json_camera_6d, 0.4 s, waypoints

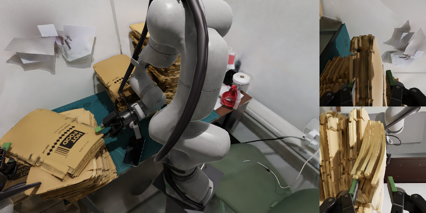R -259 119 746, -78 49 -38, -6 -67 -74, 58. L -586 171 684, -14 -65 75, -1 -75 -66, 56. Camera 795, 0 -69 -72
{"right": {"position": [-0.259, 0.119, 0.746], "rotation": [0.619, 0.555, -0.556, -0.061, -0.672, -0.738], "gripper": 0.058}, "left": {"position": [-0.586, 0.171, 0.684], "rotation": [-0.990, 0.103, -0.098, -0.014, -0.753, -0.658], "gripper": 0.056}}

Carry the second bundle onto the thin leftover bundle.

{"right": {"position": [-0.257, 0.123, 0.745], "rotation": [0.618, 0.565, -0.546, -0.068, -0.654, -0.754], "gripper": 0.000}, "left": {"position": [-0.591, 0.176, 0.693], "rotation": [-0.989, 0.107, -0.102, -0.014, -0.754, -0.657], "gripper": 0.000}}
